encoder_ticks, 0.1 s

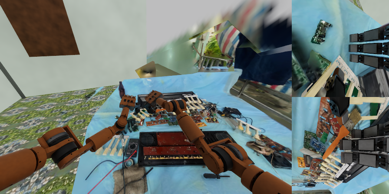R joints 160 -107 -94 -33 1 29 -37, 760 -86 71, -19 -48 -85, -87 48 -8, 13, tips -138 -57 126, -143 -99 116, -84 -96 111, -64 -122 100. L joints -145 -101 -44 22 -94 30 -110, 810 127 21, -10 7 -99, 70 72 -2, 49, tips -133 61 128, -145 117 126, -118 141 126, -94 166 116. Torso joints 358. Base. Camera 79 0 609, 86 0 -50, 0 -100 -1
3864,829,976,1678,2057,2381,1629,13,-138,-57,126,-143,-99,116,-84,-96,111,-64,-122,100,396,903,1545,2301,977,2391,798,49,-133,61,128,-145,117,126,-118,141,126,-94,166,116,358,0,0,2048

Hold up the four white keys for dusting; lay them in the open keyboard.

3864,829,976,1678,2057,2381,1629,11,-138,-57,126,-143,-99,116,-84,-96,111,-63,-121,99,394,901,1545,2294,983,2392,787,49,-132,61,128,-145,116,126,-119,142,126,-93,166,116,358,0,0,2048
